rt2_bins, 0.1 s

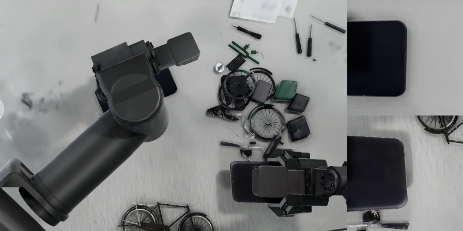R 142 -153 47, 4 34 -94, 99 -13 -1, 78. L 357 93 4, -1 0 -100, -95 -30 1, 73. Camera 162 37 878, 15 -2 -99, -11 -99 0

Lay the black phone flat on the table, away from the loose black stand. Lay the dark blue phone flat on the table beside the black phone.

0 133 137 128 128 128 134 167 128 128 131 128 127 128 43
